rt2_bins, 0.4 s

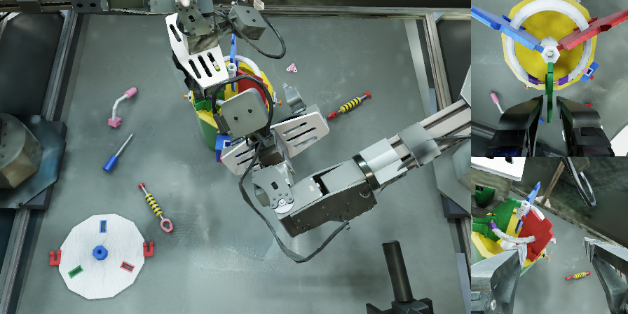R 9 -30 253, 95 11 -30, 25 -85 46, 63. L 68 85 196, -1 -2 -100, -89 -46 1, 17. Camera -374 3 836, 44 2 -90, 3 -100 -1

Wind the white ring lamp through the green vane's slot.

0 132 124 129 98 150 170 136 128 128 128 128 128 128 181
